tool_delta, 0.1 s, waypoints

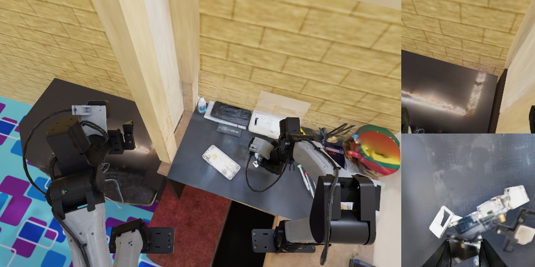R 228 854 275, -26 96 11, 43 1 91, 24. L -237 568 287, 1 55 83, 100 -1 0, 98. Camera 868, 0 91 42, 100 1 0

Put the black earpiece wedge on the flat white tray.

R514508466486507504494 L500500500
